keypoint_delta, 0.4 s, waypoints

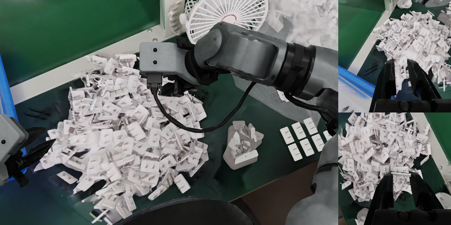R -10 628 214, -52 85 -3, -1 3 100, 26. L -207 614 117, 56 62 56, 71 -1 -70, 21. Camera 737, 0 97 25, 100 0 0

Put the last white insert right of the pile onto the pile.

R478512510510500487496499471 L500500500497500503503500497
